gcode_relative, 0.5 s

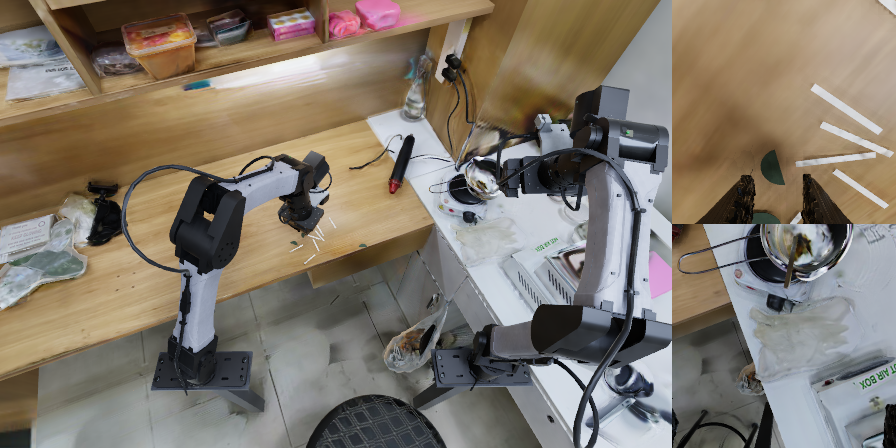R 276 -361 308, 45 -1 -89, -1 -100 1, 94. L 354 97 29, 4 -2 -100, -50 -87 0, 24. Camera -162 17 857, 54 -1 -84, -1 -100 0

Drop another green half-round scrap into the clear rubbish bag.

T2 G91 G1 X2.5 Y6.1 Z-12.8 A0.9 B1.5 C12.7 S25.3
